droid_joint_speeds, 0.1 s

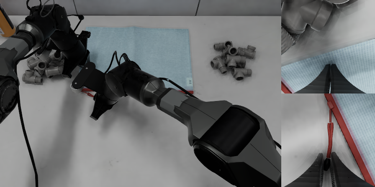R joints 48 141 -107 7 41 -24, 370 112 14, 18 36 -91, 90 -44 1, 8. L joints -11 139 -113 -13 64 -78, 480 167 18, 3 -22 -98, 95 -29 9, 0. Camera 38 -5 703, 46 1 -89, 2 -100 0

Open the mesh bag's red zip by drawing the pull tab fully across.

[-0.38, -0.51, 1.02, 0.39, -0.48, -0.77, 1.00, 0.00, 0.00, 0.01, 0.00, 0.00, 0.00, 1.00]
